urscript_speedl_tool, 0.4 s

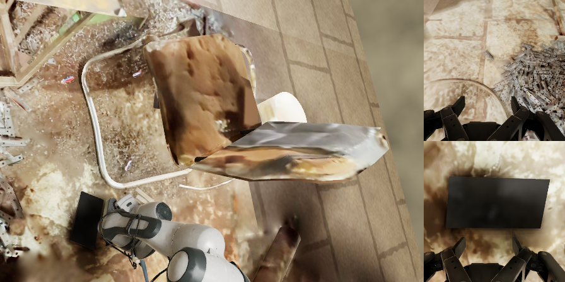R 781 1356 256, 0 100 0, 10 0 100, 89. L -297 973 -88, -19 87 45, 93 2 37, 89. Camera 1376, 65 67 37, 71 -70 0

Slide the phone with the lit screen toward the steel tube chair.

speedl(in_tool([0.003, 0.000, 0.020, 0.00, 0.00, 0.00]), a=5) # right
rq_move(0) # right
speedl(in_tool([0.000, 0.000, 0.000, 0.00, 0.00, 0.00]), a=5) # left
rq_move(0) # left
